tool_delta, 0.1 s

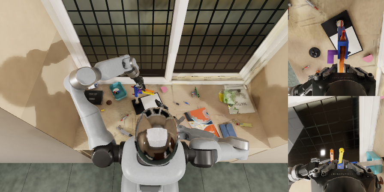R 74 1087 594, -58 -11 81, -19 98 -1, 15. L -14 1036 662, 37 93 -6, 15 0 99, 18. Camera 1309, -2 86 50, 100 2 0

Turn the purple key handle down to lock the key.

R495493502487506492485 L500500500500500500501
